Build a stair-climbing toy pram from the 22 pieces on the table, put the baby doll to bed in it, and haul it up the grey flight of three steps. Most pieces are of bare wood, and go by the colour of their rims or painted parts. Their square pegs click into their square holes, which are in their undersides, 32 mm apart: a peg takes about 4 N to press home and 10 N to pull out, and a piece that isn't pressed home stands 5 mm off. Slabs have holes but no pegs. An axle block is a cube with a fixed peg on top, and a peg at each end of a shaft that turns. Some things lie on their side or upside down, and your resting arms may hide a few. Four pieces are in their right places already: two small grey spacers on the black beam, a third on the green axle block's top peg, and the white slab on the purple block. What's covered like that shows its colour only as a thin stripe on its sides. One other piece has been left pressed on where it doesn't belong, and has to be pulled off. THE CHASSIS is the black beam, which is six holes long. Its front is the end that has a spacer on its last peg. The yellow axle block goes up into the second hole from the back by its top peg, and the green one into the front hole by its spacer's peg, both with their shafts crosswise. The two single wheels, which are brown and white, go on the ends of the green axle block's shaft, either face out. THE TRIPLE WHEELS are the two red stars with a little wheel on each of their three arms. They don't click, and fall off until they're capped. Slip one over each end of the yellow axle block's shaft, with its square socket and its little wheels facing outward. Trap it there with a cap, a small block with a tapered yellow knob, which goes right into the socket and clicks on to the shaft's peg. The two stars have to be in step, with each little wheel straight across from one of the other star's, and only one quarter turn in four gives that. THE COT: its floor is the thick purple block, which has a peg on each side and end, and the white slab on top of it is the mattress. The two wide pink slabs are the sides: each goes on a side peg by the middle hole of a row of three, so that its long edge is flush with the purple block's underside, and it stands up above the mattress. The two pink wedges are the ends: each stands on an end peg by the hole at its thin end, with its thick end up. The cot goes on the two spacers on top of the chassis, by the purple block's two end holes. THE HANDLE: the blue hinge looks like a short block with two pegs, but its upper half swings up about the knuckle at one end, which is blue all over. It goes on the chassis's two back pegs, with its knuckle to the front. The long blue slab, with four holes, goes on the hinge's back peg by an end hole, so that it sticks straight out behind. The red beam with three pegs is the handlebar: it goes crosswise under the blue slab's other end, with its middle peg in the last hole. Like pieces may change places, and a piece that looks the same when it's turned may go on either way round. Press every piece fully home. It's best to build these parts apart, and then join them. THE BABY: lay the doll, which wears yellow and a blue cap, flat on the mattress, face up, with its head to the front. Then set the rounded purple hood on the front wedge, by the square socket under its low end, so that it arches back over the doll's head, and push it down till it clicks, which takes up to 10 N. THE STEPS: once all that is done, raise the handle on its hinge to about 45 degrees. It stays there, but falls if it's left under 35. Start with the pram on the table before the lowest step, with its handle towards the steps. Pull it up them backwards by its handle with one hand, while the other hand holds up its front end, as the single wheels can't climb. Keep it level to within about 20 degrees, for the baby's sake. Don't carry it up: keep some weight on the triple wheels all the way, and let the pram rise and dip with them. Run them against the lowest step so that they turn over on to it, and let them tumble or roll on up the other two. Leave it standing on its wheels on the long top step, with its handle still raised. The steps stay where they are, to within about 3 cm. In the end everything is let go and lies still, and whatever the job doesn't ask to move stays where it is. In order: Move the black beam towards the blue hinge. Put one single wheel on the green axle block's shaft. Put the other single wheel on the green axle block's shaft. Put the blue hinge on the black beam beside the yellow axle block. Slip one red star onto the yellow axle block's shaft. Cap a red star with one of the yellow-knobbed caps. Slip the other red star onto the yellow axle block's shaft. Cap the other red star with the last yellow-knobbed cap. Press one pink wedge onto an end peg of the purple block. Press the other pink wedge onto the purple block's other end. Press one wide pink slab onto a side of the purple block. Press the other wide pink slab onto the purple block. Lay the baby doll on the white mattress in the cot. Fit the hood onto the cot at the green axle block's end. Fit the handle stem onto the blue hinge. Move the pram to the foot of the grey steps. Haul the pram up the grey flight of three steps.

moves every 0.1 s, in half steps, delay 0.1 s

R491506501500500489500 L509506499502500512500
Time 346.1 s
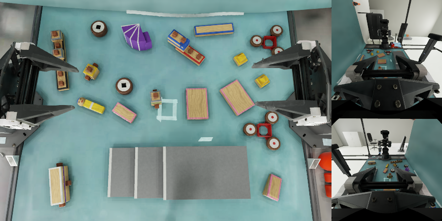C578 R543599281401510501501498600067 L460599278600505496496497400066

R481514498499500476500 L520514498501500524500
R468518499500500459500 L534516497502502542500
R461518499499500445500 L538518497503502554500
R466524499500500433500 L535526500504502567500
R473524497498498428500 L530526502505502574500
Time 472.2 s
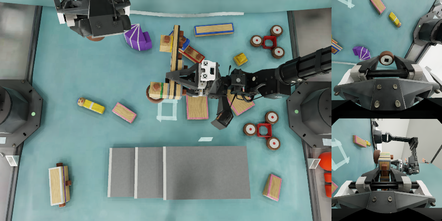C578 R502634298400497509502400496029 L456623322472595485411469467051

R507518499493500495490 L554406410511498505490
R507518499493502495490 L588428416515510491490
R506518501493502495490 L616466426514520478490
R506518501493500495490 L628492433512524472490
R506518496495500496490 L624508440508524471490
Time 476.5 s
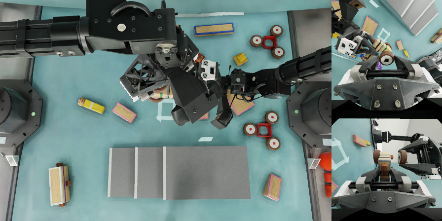C578 R502634299401497510502400496029 L495621291492600501419494441051

R506518496493500495490 L499530497
R506516496493500495490 L499522497
R506516496495500496490 L499514497
R506518496494500493490 L501502498
R506518496494498493490 L499496497499500497490
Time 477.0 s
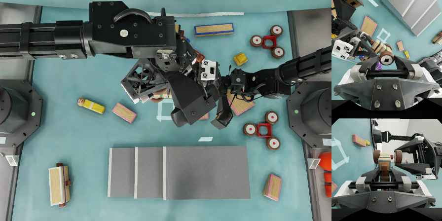C578 R502634299401497510502400496029 L495624291492600501419494441051

R506518496495498496490
R506516496495500496490
R507516499493500495490 L499494497
R506518501493502495490 L499494497
R507518499493500495490 L499494497
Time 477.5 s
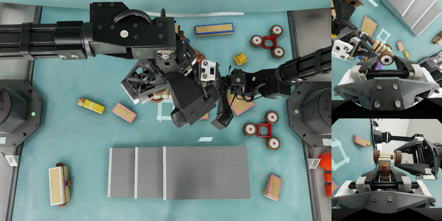C578 R502634299400497510502400496029 L495625290492600501419494441051

R505516498493500495490 L499494497
R506516496495500496490 L500496500
R507516499495500496490 L501494498
R505516498493500495490 L501496498
R506516496493500495490 L501494498
R505514498495500496490 L500494500
R506516496493500495490 L500496500
R505516498495500496490 L501494498
R505516498493500495490 L499502497502494501490
R506518496493500495490 L501508498501486503490
R506518496493500495490 L499510497501488503490
R505516498493500495490 L501508498
R506516496493500495490 L501510498
R506516496495500496490 L500510500
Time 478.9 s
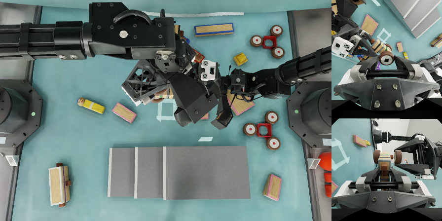C578 R502634299401497510502400496029 L495625290493600501423495436051

R505516498495500496490 L501510498
R505516498493500495490 L500510500
R506518496493500495490 L500506500
R506518496493500495490 L500500500500500500490
R505516498495500496490
R505518498493500495490
R506518496493500495490
R505518498493500495490
R506516496493500495490
R506516496495500496490
R506516496495500496490
R506516496493500495490
R506516496495500496490
R506518496495500496490
R506516496495500496490
R505516493496498494490
R506518496494500493490
R506516496495500496490
R506516496495500496490
R506514496495500496490
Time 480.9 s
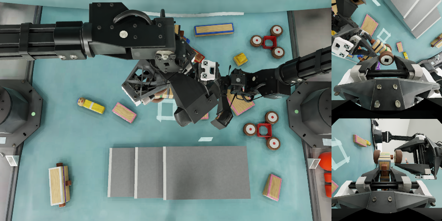C578 R502635299401498510502400496029 L494625290493600501423495436051

R506514496495500496490
R507516494493498495490
R506516496495498496490 L498510499501502503490
R506516496495500496490 L498516499500504504490
R507518499493500495490 L498516499
R505516498493500495490 L500514500
R506518496493500495490 L500514500
R507516499493500495490 L502514501
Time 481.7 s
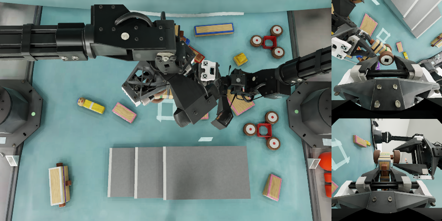C578 R502634299400497510502400496029 L494626290492600500423494437051

R507516499493500495490 L499514502
R506516496493500495490 L500516500
R506516496493500495490 L500512500
R507516499493500495490 L500512500
R506516496493500495490 L500512500
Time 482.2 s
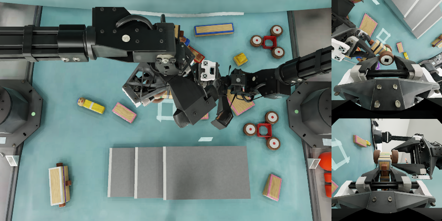C578 R502635299400498510502400496029 L494628290492600501423494437051

R506514496495500496490 L500510500
R505514498495500496490 L500512500
R505512498494500498490 L499512502
R505514498495500496490 L500502500
R505512498494500498490 L498494504500500500490
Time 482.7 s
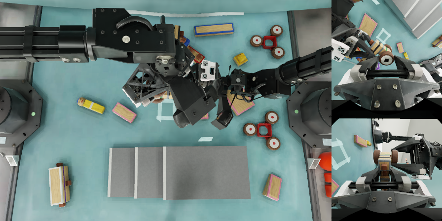C578 R502635299400498510501400496029 L494628290492600501423494437051

R505512498494500498490 L501494503
R505512498494500498490 L501494503
R505512498494500498490 L503494499
R505512498494500498490 L502496501
R505512498494500498490 L502494501
R506512496494500498490 L502494501
R505512498494500498490 L502494501
R505514498495500496490 L502496501
R504514500494500498490
R505512498494500498490 L502496501
R504512500495500496490 L500496500
R504514500495500496490
R505512498495500496490
R505510498494500498490
R504512500494500498490
R505512498494500498490
R505514498495500496490 L500502500497498497490
R507520499494500493490 L498504499494496493490
R506512501494500498490 L495508502495496496490
R506504502493502501490 L495514502
R504498502492502503490 L494518504498498504490
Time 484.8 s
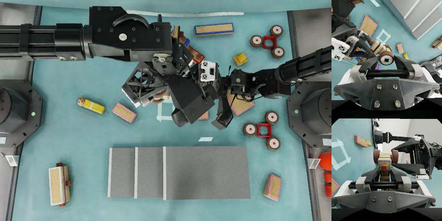C578 R502635298400498509501400496029 L494629290494600499423495437051

R503492503491502505490 L491522505499496506490
R502492501491502505490 L492520503
R504496502492502503490 L495518502
R503496499494500504490 L495518502
R504498502493500501490 L493518501
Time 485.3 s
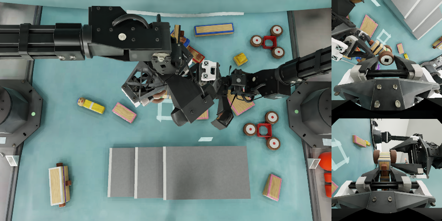C578 R502634299401497510503400496029 L494629290494600499423495437051

R502506501494500498490 L498508499499500502490
R500512500498500495490 L501500498502502501490
R501510498
R502510501
R502510501
R503510499
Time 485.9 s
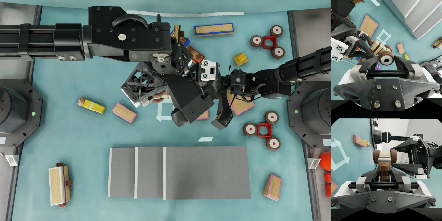C578 R502634299401497510503400496029 L494629290494600499423495437051

R503510499
R503510499495500496490
R502512501495500496490
R503510499
R503512497495500496490
R502510501
R504510502
R502510501
R504510500
R502510501 L502500501501500498514
R502508501 L501502503500500500509
R502508501 L502500501501500498507
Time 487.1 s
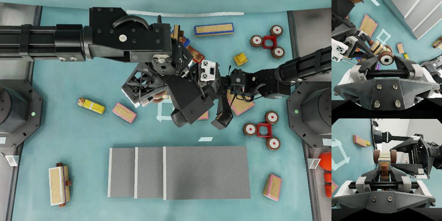C578 R502635299400498510502400496029 L494629290494600499423495437056

R504510500
R503506499
R503508499
R502508501
R503508499
R503506499
R503508499
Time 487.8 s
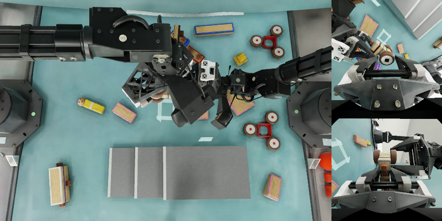C578 R502635299401498510502400496029 L494629290495600499423495437060

R503508499
R503508499
R503506499
R503506499
R502506501
R503506499
R503506499
R502506501
R503506499
R492508503494502493490 L500476500
R483512508489502489490 L501454498
R466508518485506485490 L475430498499482497500
R454502526481508483490 L445416496500464496500
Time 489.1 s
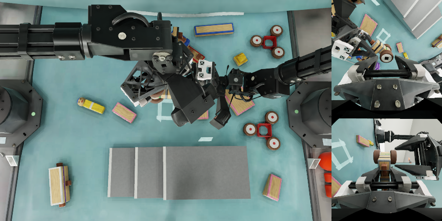C578 R500638300401505511495400501029 L493625290493600499425494434060

R448496530476512479490 L403420493501446494500
R447492534475514476490 L374436490502436494500
R451486533473516476490 L361458491502432496500
R455482533471516477490 L358474492500432496500
R461476529470518479490 L369492492499438497500
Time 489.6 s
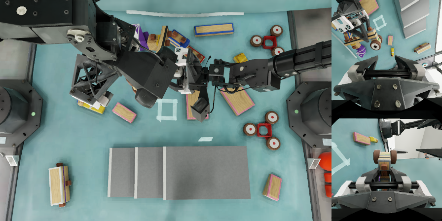C578 R490640306405528517476405521029 L467611287499600499465498406060

R464470528470518479490 L381504493499442497500
R470464524468518478490 L403514498500452500500
R477460523468520478490 L420518499499460502500
R481452518469520480490 L444520500498470504500
R486450513469520480490 L458518502499476502500
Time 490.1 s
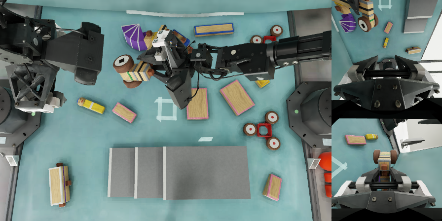C578 R486637311416550521463419546029 L446611284502600498500498400060

R487448510467520480490 L480516502501486503500
R489450506467522480490 L492512503500492504500
R483464508468524478490 L501512503
R477474508467524475490 L503510503
R469500506464526472490 L503510503
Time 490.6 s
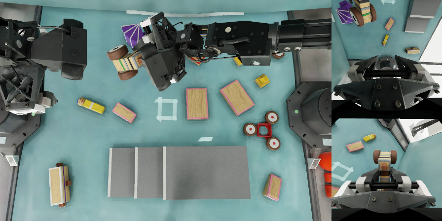C578 R483631312431570518460442571029 L443612284503600498506498400060

R466522507463528469490 L503510503
R468530504465528470490 L505510504
R471532503468528469490 L503510503
R476532501469530470490 L505508504
R479530498470530468490 L503510503
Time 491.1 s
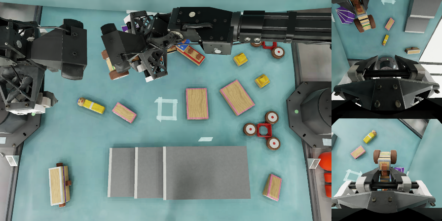C578 R479639312452587511466470589029 L443612284503600498506498400060

R484526496472530469490 L504510502
R492526494475530468490 L505508504
R496520494478528471490 L503510503
R499516491480524474490 L503510503
R499518493486518481490 L504510502
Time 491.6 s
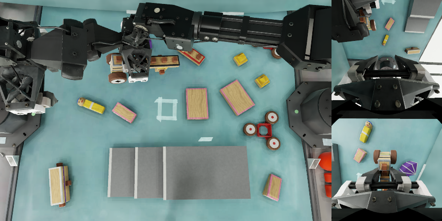C578 R478648311477597501484496599029 L443612284503600498506498400060

R499524497490512487490 L503510503
R497520497495506496490 L503510503
R496514500 L504510502
R496504500 L503506503
L501504503
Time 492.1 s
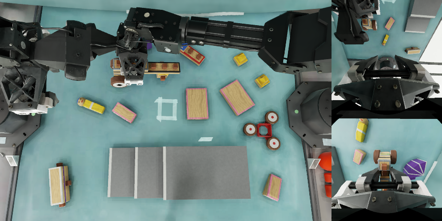C578 R477654311484599497490501600029 L443613284501600498507498400060

R500496500
R501496498
R502496496
R503498499
R502496501
R502496501
hold
R501496498
R502496501
hold
R501494498
R499504497
R499516497500498500490
R498516499
R501516503
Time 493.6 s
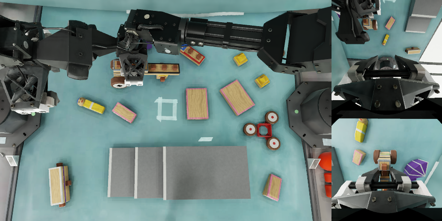C578 R477655310484599497490502600029 L443613284501600498507498400060

R500512500
R500512500
R500506500
hold
hold
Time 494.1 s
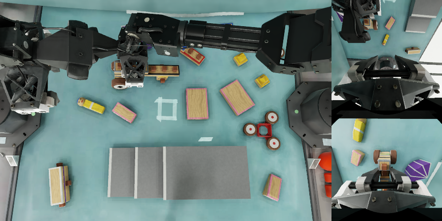C578 R477658310484599497491502600029 L443613284501600498507498400060

hold
R500502500500500500518
R500502500500500500518
R500500500500500500515
hold
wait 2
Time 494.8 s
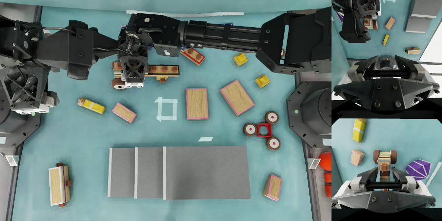C578 R478658310484599496491502600046 L443613284501600498507498400060

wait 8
R504476502
R509456499
R486440472498498521500
R461422444496496544500
R446424416495496563500
R447434395495498572500
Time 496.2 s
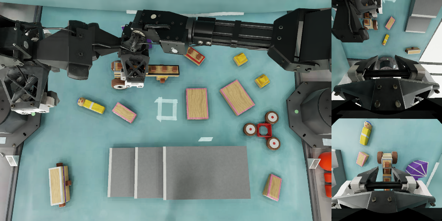C578 R475652307472596495491503600046 L443613284501600498507498400060

R462432395497502575500
R475428405497508575500
R501422431498516571500 L520496504500488500500
R520422454502522568500 L537492509500474500500
R547424481505528565500 L569488523501450498500
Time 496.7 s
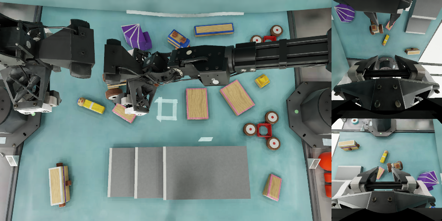C578 R470639289428569497497501600046 L445613285500600498511498401060

R568426494506532561500 L591486532501434498500
R593456533508538547500 L608492544501422498488
R609488561508542532500 L618498550501416498488
R611530586504540510500 L620506555501414498493
R608556594500536496500 L618512559501414498500
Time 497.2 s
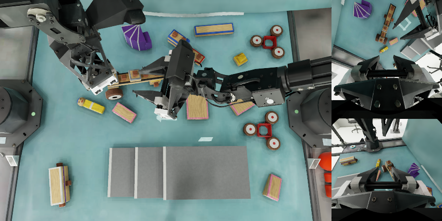C578 R487630295411540522524499597046 L467612293501600499563498423048

R607572596495532487500 L613522566501414498500
R608576594494532484500 L610530568501412498500
R613578583493532482500 L603538574502412496500
R615576573493530482500 L596542576502412496500
R611570560492528483500 L590550580502414496500
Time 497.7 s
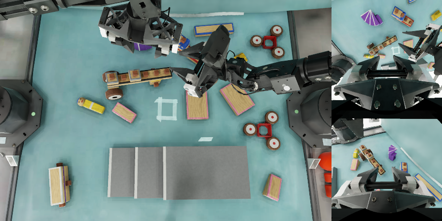C578 R511645315424549542548499588046 L494620308501600500599499483048

R605564554492526483500 L587554581502414496500
R580558543493520486500 L577564580502414496500
R557554535496516490500 L569568584502412496500
R525548524499508493500 L556564578502420496500
R504544517499502493500 L547560572503428497500
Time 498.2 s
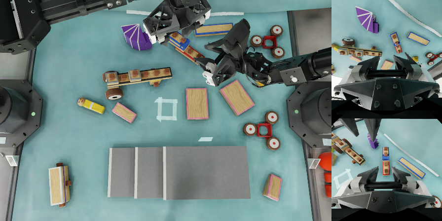C578 R528656326436557551562499578046 L512638327500600501586500550048

R499532508 L532554557503444497500
R497518503 L522546544502456496500
R496512500 L513530525502476494500
R496510500 L508522512502490494500
R496508500 L505500504
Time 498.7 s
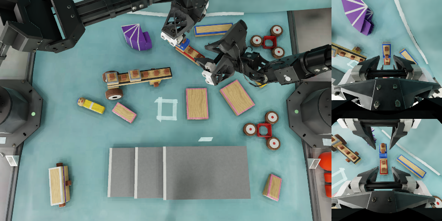C578 R529660328438559551563498578046 L517653339500600501563499578048

R498508499 L499494497
R496508498 L499486497
R498508499 L496484498
R498508499 L497484497
R496508498 L498482499
R496508498 L499484497
R498508499 L499482497
R498508499 L499484497
R498508499 L501480498
R498508499 L499482497
R498508499 L500482500
R498508499 L501482498
R498508499 L500480500
R498510499 L501480498
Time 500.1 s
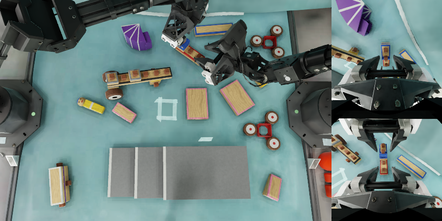C578 R528660328438559551563498578046 L518655339500600502562498578048

R498508499 L501480498
R487518505501496498500 L501478498
R476528510501494498500 L502480496501500494500
R469536513501492498500 L501490494501500494500
R468538515501492498500 L500496496501500494500
R470532515 L499516497501500498500
R475528513 L496530498
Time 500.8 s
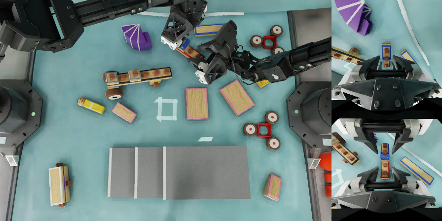C578 R523664330436559549560498580046 L517657338501600501562498578048

R479526515 L498530499
R479524513 L499532497
R488518508 L497520497
R499514502497500497500 L497514497498502504500
R503514499 L499508497
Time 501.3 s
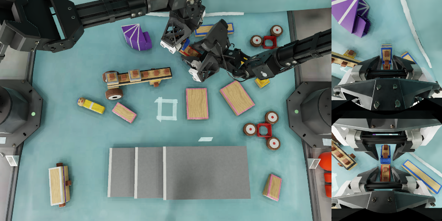C578 R519667332435559548559498581046 L517661338503600502562497578048

R503516497 L499506497
R505514498
R504516495
R503514497
R503514497
R505514498
R505514498
R503514497
R503514497
R504514495
R503514497
R505516498
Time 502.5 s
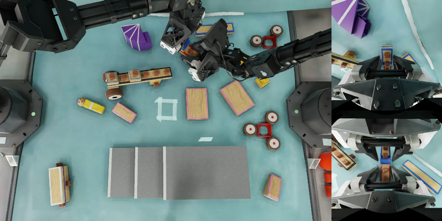C578 R519667333435559548559499581046 L517663338501600501562499578048

R505516498
R505516498 L501502498
R504514495 L500506500500498500500
R506516496 L500510500
R505516498 L501512498
R505514498 L500510500
R503514497 L498508499
R503514497 L498506499
R506516496 L498504499
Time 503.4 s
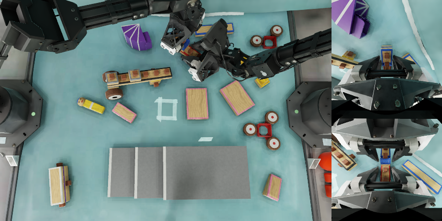C578 R519667333435559548559499581046 L517664338501600501562498578048

R503514497 L498504499
R506516496 L498504499
R506516496
R504514495
R503514497
R504514495 L498504499
R503514497
R505514498
R505516498
R505516498 L496504498
R505516498 L498504499
R505514498
R505516498
R505514498
R503514497499500497460 L498500499500500500460
R503514497499500497460 L500500500500502500460
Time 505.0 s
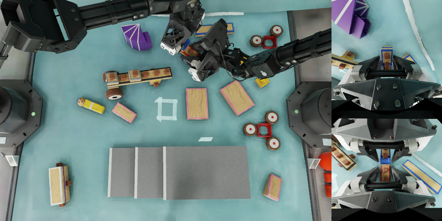C578 R519667333435559548559499581032 L517664338501600501562499578034

R505516498500500496467 L500498500500500500467
R505516498500500496470 L500498500500500500470
R505514498499500497470 L501498498500502500470
R505516498499500497470 L502498501501500498470
R505514498
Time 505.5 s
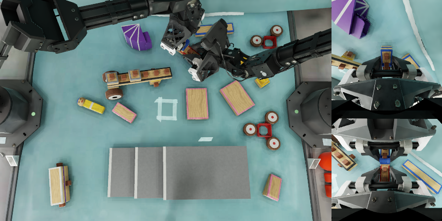C578 R519667333436559548559499580030 L517664338501600501562499579031

R505514498
R505514498
R505514498
R503514497
R505516498
R505514498
R505514498
R505514498
R504512500
R506514501
R505516498
R503514497
R509522495498500495490 L504474502502500496490
R513530495497500492490 L508446501501498492490
R517536492493500491490 L512436503502498490490
R522544490490502487490 L514428504503498488490
R522544490492502488490 L514426502505500489490
R524542490492502488490 L515420506505500487490
R523542492494502489490 L517418505505500487490
R525542493492502488490 L517412505505500487490
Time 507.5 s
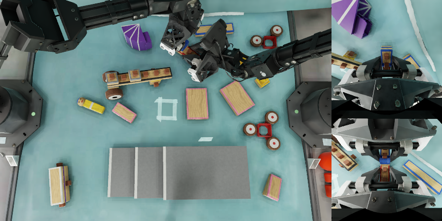C578 R518667332435559548559500581030 L516664337499600500561500579031

R525542493492502488490 L517416505505500487490
R525542491493500486490 L517430507505500487490
R513522499499500493490 L503484503502500496490
R505506504503500499490 L497516501499502502490
R506510502 L497516501
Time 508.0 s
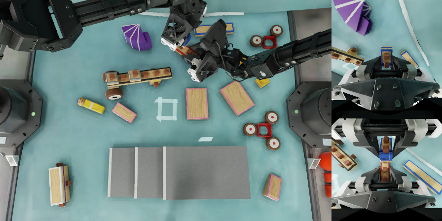C578 R518667332435560548559499581030 L517657338503600501561497579031

R506510502 L496510498
R506512501
R505512498
R505512498
R506512496
